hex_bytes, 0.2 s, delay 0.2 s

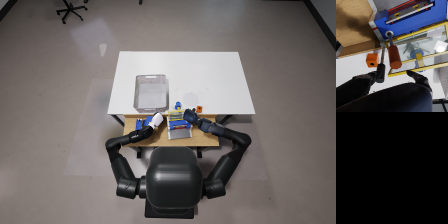R 160 928 369, 14 89 44, -96 1 29, 45, tips -18 90 168, -19 152 180, -22 93 113, -40 97 114, -58 100 109. L -85 1025 400, -33 65 68, 88 -4 47, 22, tips -11 112 155, -12 159 164, 3 107 105, 22 112 108, 41 115 108. Camera 1116, 1 92 40, 100 -1 0

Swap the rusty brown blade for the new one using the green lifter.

7FD7FF7FD80080080053E8008008008008008008008008008008008008008008007C27FE835800800800FFF800800800800800800800800800800800800800800800
